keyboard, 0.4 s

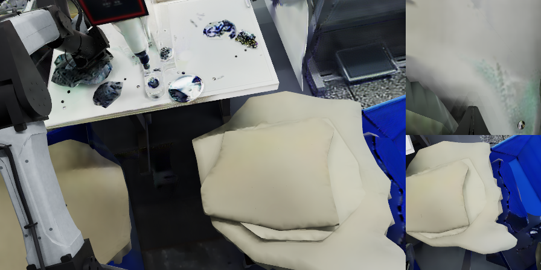R 306 247 162, 8 88 47, 98 1 -18, 98. L -322 552 568, 21 84 50, 86 -40 33, 0. Camera 568, -9 88 47, 100 10 0

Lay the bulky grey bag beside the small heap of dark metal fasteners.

L> a20 s6
